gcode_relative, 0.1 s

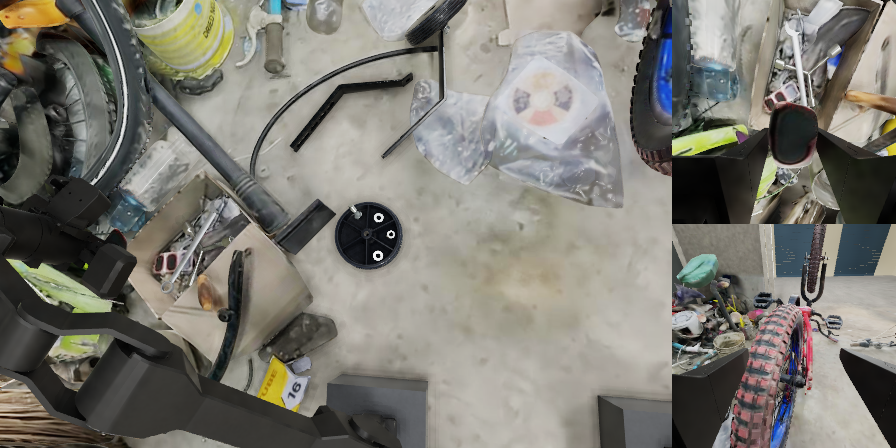R 360 -187 548, 98 2 -21, 1 -100 -2, 86. L 243 574 193, 0 0 -100, -47 -88 -1, 39. Camera 179 96 743, 18 24 -95, 4 -97 -23

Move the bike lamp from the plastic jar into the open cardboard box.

T2 G91 G1 X3.1 Y4.3 Z-27.3 A0.0 B0.0 C0.0 S34.1
